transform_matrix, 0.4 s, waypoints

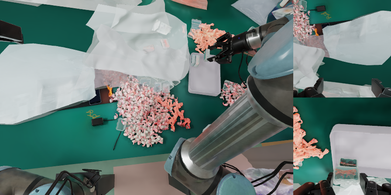R 557 -331 88, 18 60 -78, -98 18 -9, 54. L 373 313 432, 48 1 -88, -1 100 1, 88. Camera 90 11 771, 36 -5 -93, -5 -100 4
right matrix: -0.082 -0.980 0.183 0.557 -0.778 0.178 0.602 -0.331 -0.622 -0.093 -0.777 0.088; gripper: 0.054
left matrix: -0.878 -0.010 0.478 0.373 -0.004 1.000 0.013 0.313 -0.478 0.010 -0.878 0.432; gripper: 0.088

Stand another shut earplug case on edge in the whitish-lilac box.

right matrix: -0.064 -0.980 0.189 0.555 -0.767 0.169 0.619 -0.326 -0.639 -0.105 -0.762 0.082; gripper: 0.013
